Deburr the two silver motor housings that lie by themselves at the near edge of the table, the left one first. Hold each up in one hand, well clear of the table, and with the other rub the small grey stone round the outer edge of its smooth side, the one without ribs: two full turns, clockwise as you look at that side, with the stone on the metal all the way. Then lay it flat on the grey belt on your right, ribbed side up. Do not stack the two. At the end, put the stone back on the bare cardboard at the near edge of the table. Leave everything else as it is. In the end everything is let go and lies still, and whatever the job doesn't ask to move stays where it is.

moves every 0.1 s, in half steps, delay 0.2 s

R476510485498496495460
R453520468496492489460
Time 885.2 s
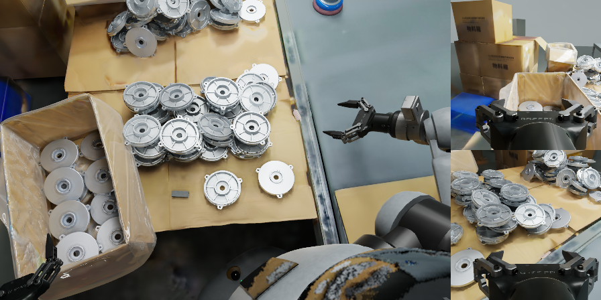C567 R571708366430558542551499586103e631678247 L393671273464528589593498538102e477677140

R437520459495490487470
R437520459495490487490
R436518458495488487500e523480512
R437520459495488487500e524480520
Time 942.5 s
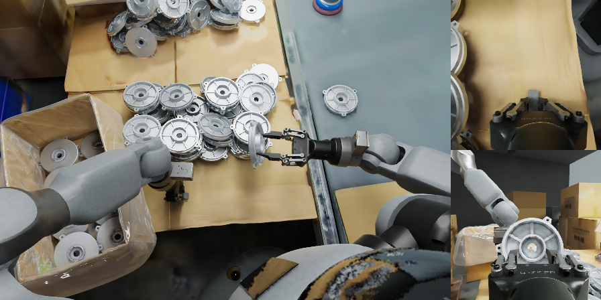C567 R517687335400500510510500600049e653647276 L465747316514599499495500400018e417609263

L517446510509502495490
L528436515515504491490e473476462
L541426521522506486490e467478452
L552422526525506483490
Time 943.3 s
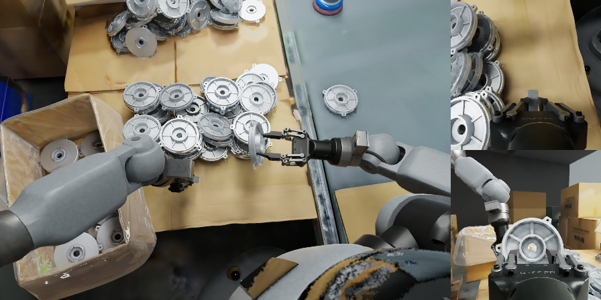C567 R517687335400500510510500600049e653647276 L476723324528594521493524403018e408601249

L560416533531508481490
L557418534531508481490
L550420544530508483490
L548422550528508482490
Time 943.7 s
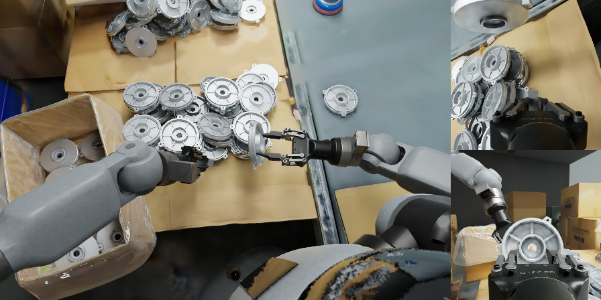C567 R517687335400500510510500600049e653647276 L489704332544580541493549413018e404601241

L543426561527508484490
L535430568526506485490
L534438561521504487490
L535448549518504488490
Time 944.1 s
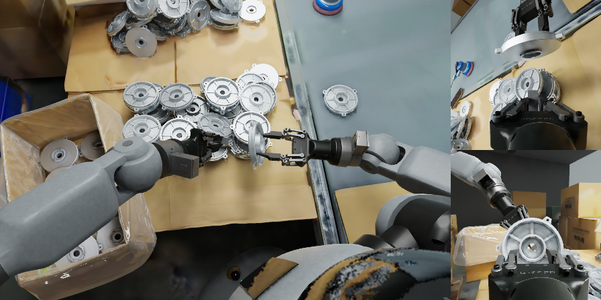C567 R517687335400500510510500600049e653647276 L498689344555565553495566425018e403603240

L534462533512502492490
L529474519506500496490
L522482510
L516488503
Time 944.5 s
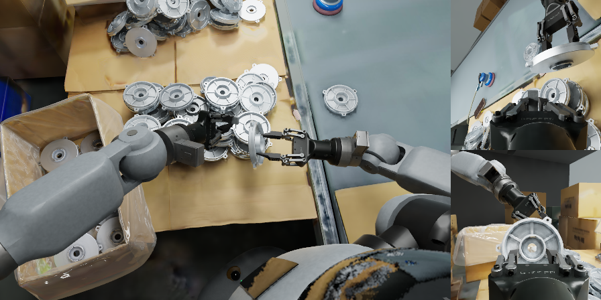C567 R517687335400500510510500600049e653647276 L504682351559557557498572430018e404604243

L509494500
L507494499
L504496500
L504496500
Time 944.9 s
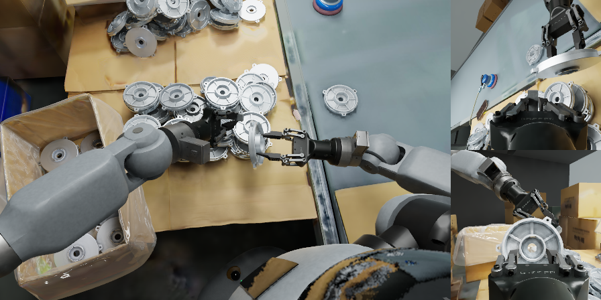C567 R517687335400500510510500600049e653647276 L506681351559556557498572431018e405604244

L503496499
hold
hold
hold
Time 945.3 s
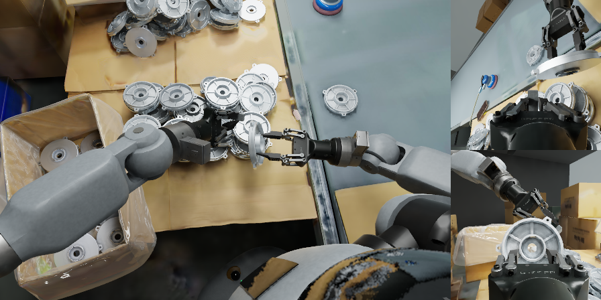C567 R517687335400500510510500600049e653647276 L506680351560556557498572431018e405604245

hold
L518510480
L537520457
L531520461
L508496467
L492472468
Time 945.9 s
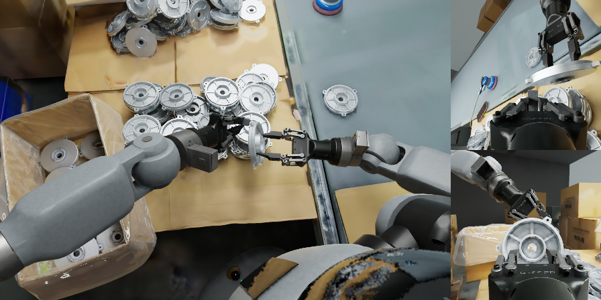C567 R517687335400500510510500600049e653647276 L510682347560556558498573431019e405604244

L492472455
L494478449
L497492444
L500502441
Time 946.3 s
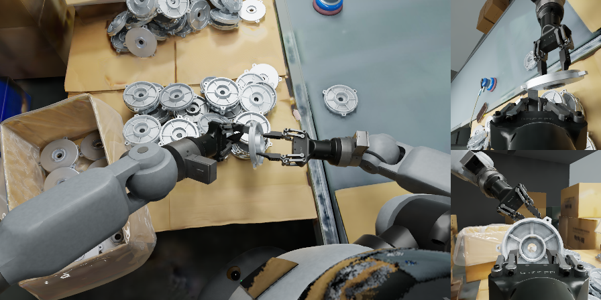C567 R517687335400499510510500600049e653647276 L509677339559556558499573432019e402602237

L505516441
L505522445
L510536449
L512542455
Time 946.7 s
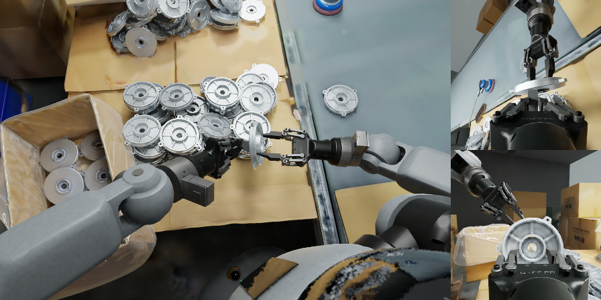C567 R517687335400500510510500600049e653647276 L508678329559556558498573432019e400603230

L514550465
L515552476
L516556488
L519556497
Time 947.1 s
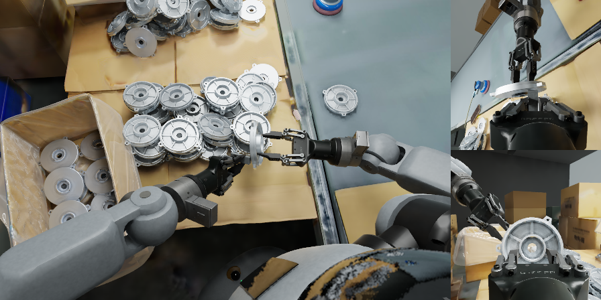C567 R517687335400500510510500600049e653647276 L511687323559556558498573432019e399607231

L519554511
L518550519
L517542532
L515538540e526504555
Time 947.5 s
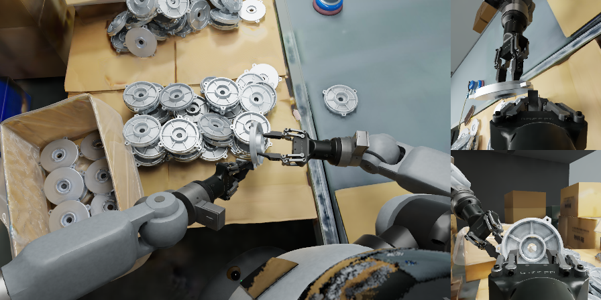C567 R518687335400500510510500600049e653647276 L514696324560556558498573431019e401611237

L510524551e527494556
L506516555
L502504560
L499494561
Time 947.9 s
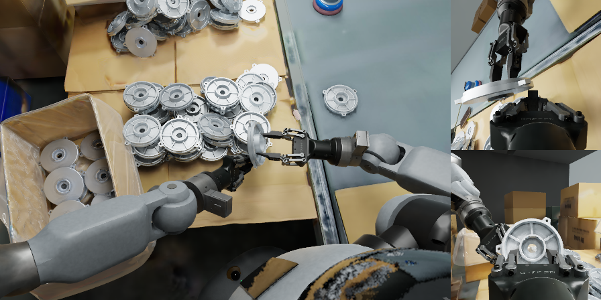C567 R517687335400500510510500600049e653647276 L518702332560556557498572431019e405613247

L492478558e519474526
L487468553e516466518
L483458543
L481454533
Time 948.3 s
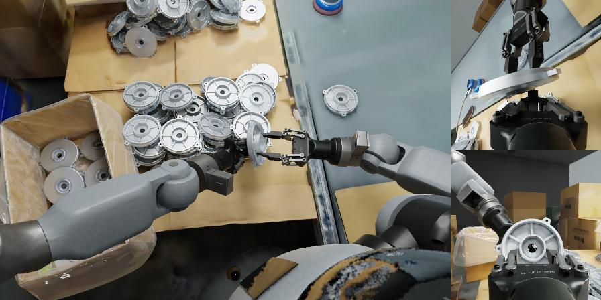C567 R517687335400499510510500600049e653647276 L518699343560556557498572431019e409611252

L480448520
L478444510
L482448492
L484452477
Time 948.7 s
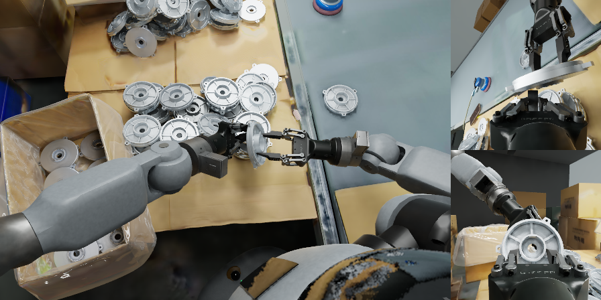C567 R517687335400499510510500600049e653647276 L514690348560556557498572431019e409604251

L488460464
L492464459
L496474450
L498480446
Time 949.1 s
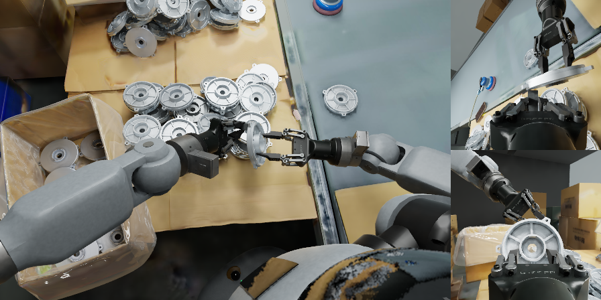C567 R517687335400499510510500600049e653647276 L510680344559556558498573431019e405599243

L503494440
L506506439
L507518440
L508526444
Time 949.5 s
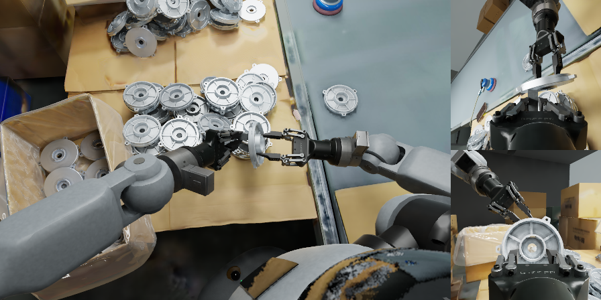C567 R517687335400500510510500600049e653647276 L508677334559556558499573431019e402597235

L511536450
L513544457
L514550469
L517554477
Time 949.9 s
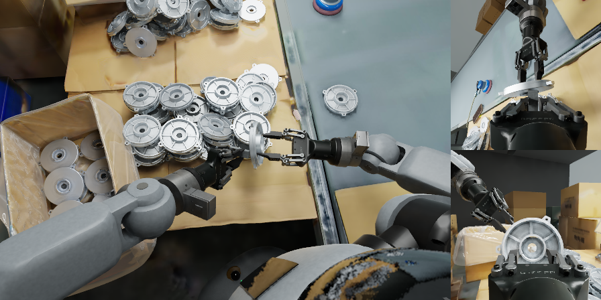C567 R517687335400500510510500600049e653647276 L509682325559556558498573432019e400599231

L517556492
L519556502
L518552514
L516548523
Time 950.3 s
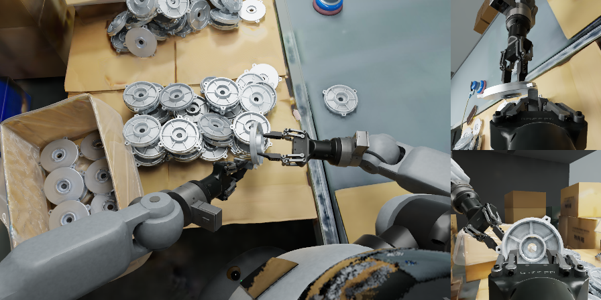C567 R518687335400500510510500600049e653647276 L512692323559556558498573432019e401605235

L515540535
L513534543
L510520555
L508512561
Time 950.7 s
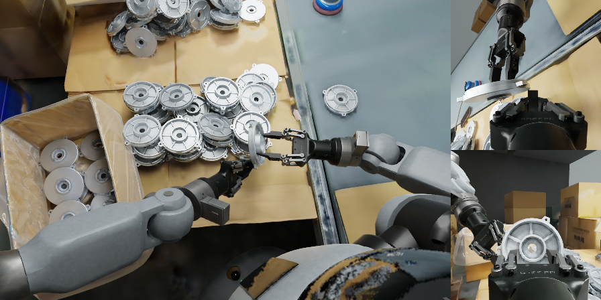C567 R517687335400500510510500600049e653647276 L516701327560556557498572431019e404610244

L501498562
L497488560e521480531
L490474557e519468522
L486464551
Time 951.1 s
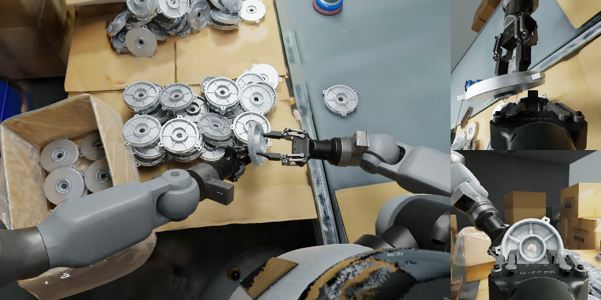C567 R517687335400500510510500600049e653647276 L518702338560556557498572431019e408611251

L482456540
L482450529
L478446514
L479444504
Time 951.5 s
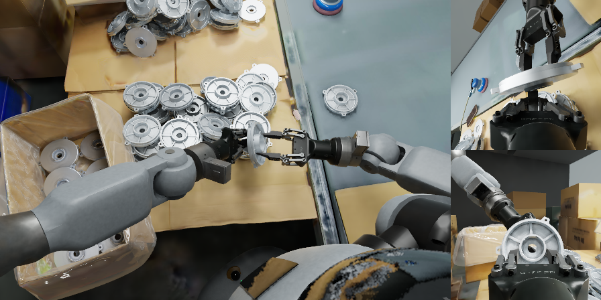C567 R517687335400499510510500600049e653647276 L516694347560556557498572431019e410605253

L482450486
L485456474
L489462462
L491466457
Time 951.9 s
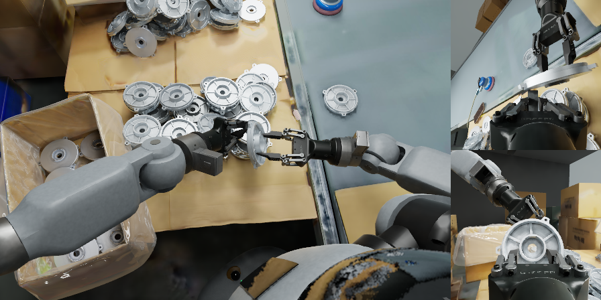C567 R517687335400499510510500600049e653647276 L511684347559556558498572431019e408599247

L497476448
L499484445
L503500440
L506510439
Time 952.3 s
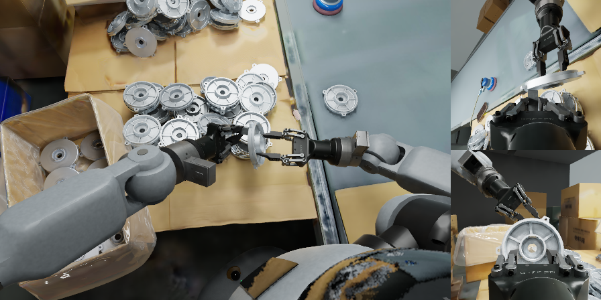C567 R517687335400499510510500600049e653647276 L508677339559556558499573431019e404596238

L505510460
L505514469
L505518469
L507524466
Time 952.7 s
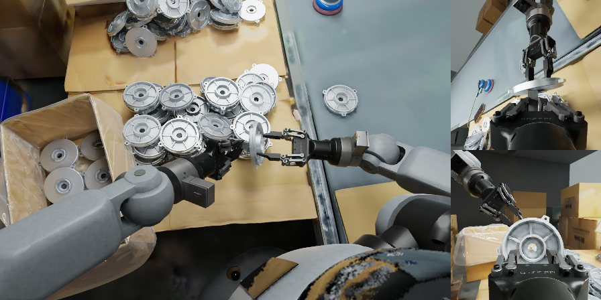C567 R517687335400500510510500600049e653647276 L509678330559556558498573431019e402596232

L505516478
L498514484
L494514489
L491518491
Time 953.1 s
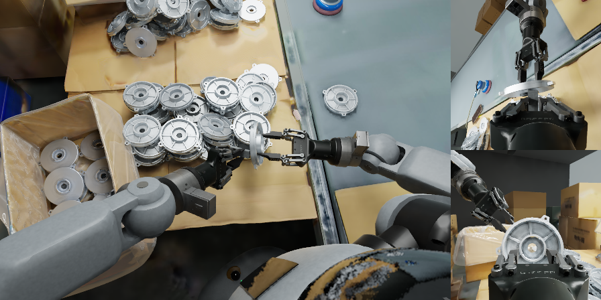C567 R517687335400500510510500600049e653647276 L509681326560556558498573431019e401597231

L490516493
L490516493
L490514493
L492512494
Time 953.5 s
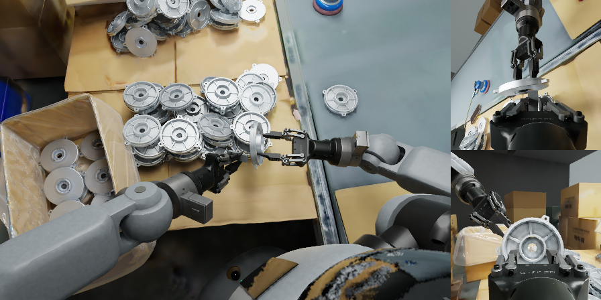C567 R517687335400500510510500600049e653647276 L508683324560556557498573431019e400598229

L495508496
L499504497
L499504497
L499504497
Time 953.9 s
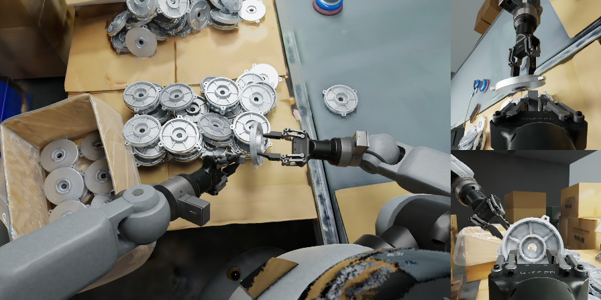C567 R517687335400500510510500600049e653647276 L507684324560556557498573431019e400598229

hold
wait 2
R506500501 L496502500
R513500501 L490504502
R531510505500500491490 L479510502
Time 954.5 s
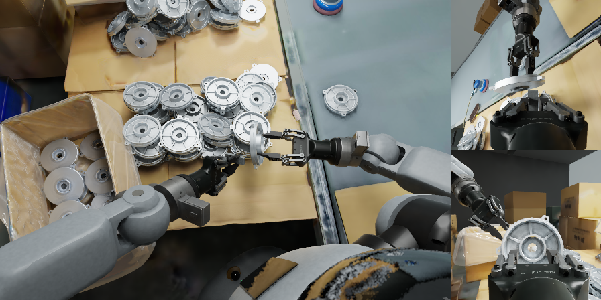C567 R517687335400500510510500600049e653646276 L507685323560556557498572431019e400599228

R546518510498500484490 L470514504499500502490
R556524516499500478490 L465522504494498504490
R562530519499500473490e508472473 L463526503490496507490
R554526517499500478490e506482476 L470520504493496506490
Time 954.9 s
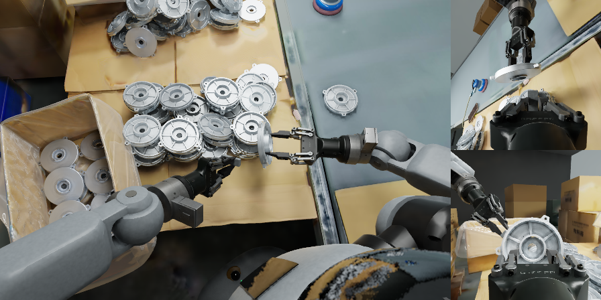C567 R524689336401507509509500600049e655642273 L503687323560557556497572430019e399599226

R555526520499500478490 L470524504490496507490
R558534522499500473490 L467534500488496508490
R556532521500500476490 L469532501490496508490
R557530519499500478490 L468536499484496511490
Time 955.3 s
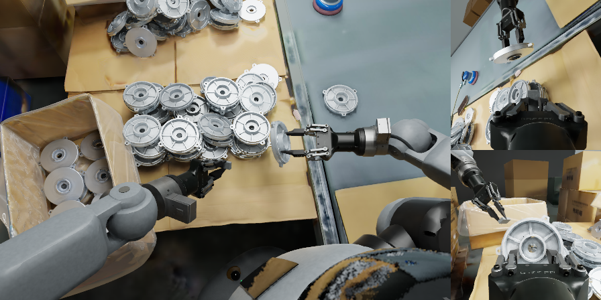C567 R536695340403525508508499600049e656637270 L497692323556563553496567426019e399598226

R561534521499500473490 L468540499482496512490
R556530521498500475490 L468536503484496511490
R556528521498500475490 L470538499484496511490
R561534521499498473490 L467540500484494512490
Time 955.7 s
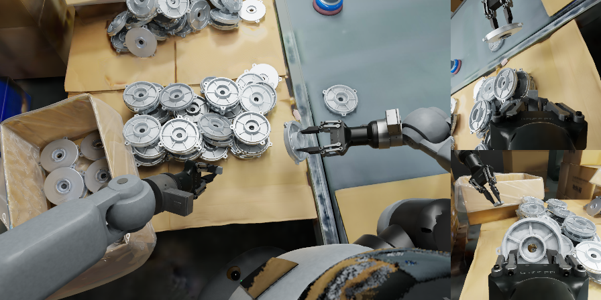C567 R547701344409541508508499600049e657632269 L492700321551572547493557418019e401596230

R556530521499500478490 L470536499484494511490
R556530521498500475490e500496504 L470536499484496511490
R561534521499500473490e501494507 L466542498482496512490
R553526524499500478490 L470538499484494512490
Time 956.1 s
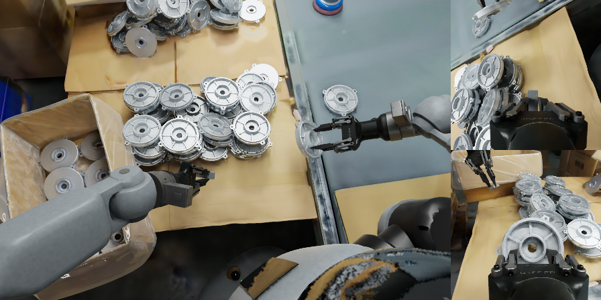C567 R559708348418557507507499600049e657629270 L486708320544581539492547412019e403595235

R557528519498500475490 L467538500484494512490
R561532521499498473490 L469542497482496512490
R555528520499500478490 L467540500484494511490
R556530521497500477490 L470538499484494511490
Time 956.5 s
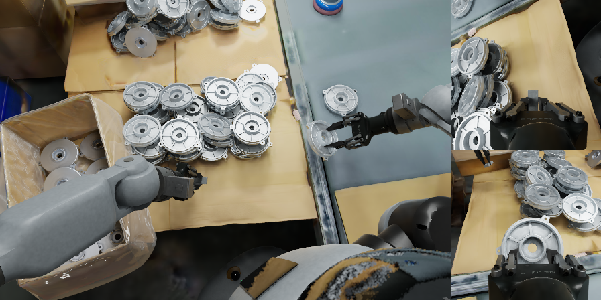C567 R570714352430571506506498600049e657627273 L481716319536589529491535407019e406595242

R563534520497500472490 L469540497482496512490
R556530521498500475490 L470538499484496511490
R555528518500500476490e499502517 L469538501484494511490
R563532520499498473490e498504519 L468540499482494512490
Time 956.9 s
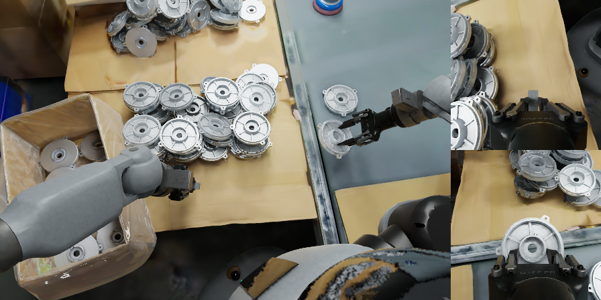C567 R582720356443582505506498600049e657625277 L475724318528594519491522403019e410596249

R555528520497500477490 L471536500484496511490
R552532521499500478490 L471540502487494509490e512526527
R555538518499500478490 L472544498487494509490e510534526
R545530512497500481490 L479532502490496507490
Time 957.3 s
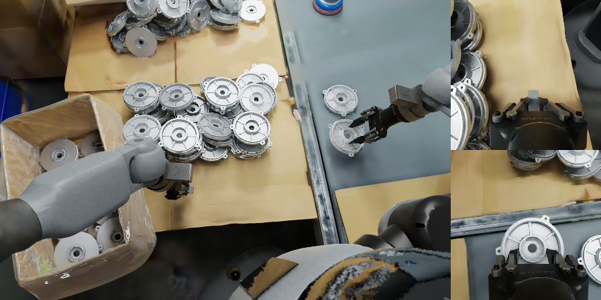C567 R593726360459591504504498600049e657624282 L470732317521597508493510401019e414598256

R532532508497500488490 L486526507493498506490
R522536505500500491490e496510518 L487530505494498504490
R521536503500500491490e496512514 L489530500494498504490
R511522500 L491516500
